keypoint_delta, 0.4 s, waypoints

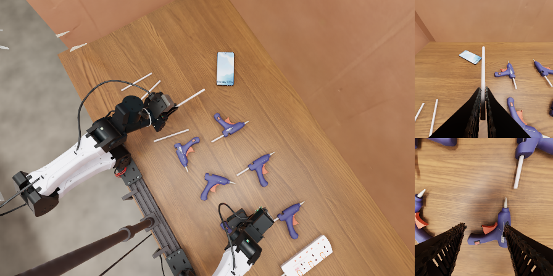R 139 932 -119, 15 98 11, 58 0 -82, 62. L -108 810 278, 74 49 46, 53 -1 -85, 6. Camera 999, 1 98 21, 100 -1 0

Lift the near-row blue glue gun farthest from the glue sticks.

R497491449500500493500498505 L500500500497500505503500495
